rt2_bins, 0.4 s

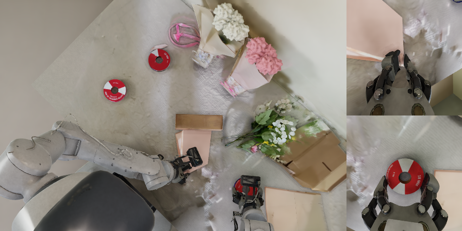R 382 -319 13, 40 30 -87, 60 -80 -1, 94. L 273 -99 17, 31 -38 -87, -39 -89 24, 8. Camera 276 -26 1368, 10 9 -99, 67 -74 0

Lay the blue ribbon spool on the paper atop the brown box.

0 128 128 131 128 128 128 106 129 128 134 125 130 128 255
